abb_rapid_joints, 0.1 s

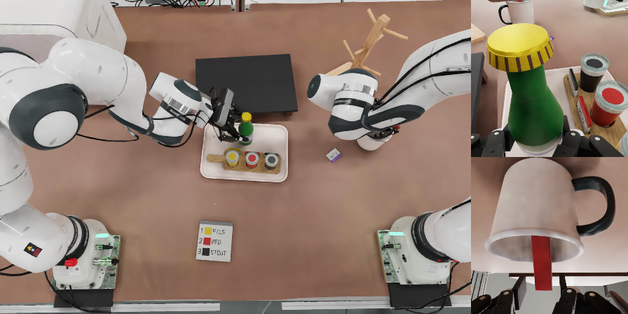R joints 21 16 13 -136 -44 99 -21, 354 -486 119, -6 -85 -52, 100 -5 -4, 44. L joints -31 31 -15 -121 -91 143 144, 362 -3 66, -19 -77 -61, -97 24 0, 53. Camera -96 26 1037, 35 1 -94, -1 -100 -2
T_ROB_R: MoveAbsJ [20.9,16.2,13.5,-135.6,-44.1,99.1,-21.2], vmax, fine, tool0;
T_ROB_R: g_MoveTo 43.8;
T_ROB_L: MoveAbsJ [-31.1,31.3,-14.8,-120.8,-91.4,143.0,144.1], vmax, fine, tool0;
T_ROB_L: g_MoveTo 53.0;

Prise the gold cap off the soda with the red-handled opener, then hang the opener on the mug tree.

T_ROB_R: MoveAbsJ [20.5,16.5,12.9,-136.1,-44.6,100.4,-21.1], vmax, fine, tool0;
T_ROB_R: g_MoveTo 44.0;
T_ROB_L: MoveAbsJ [-31.2,31.4,-14.7,-121.0,-91.5,143.2,144.2], vmax, fine, tool0;
T_ROB_L: g_MoveTo 12.5;
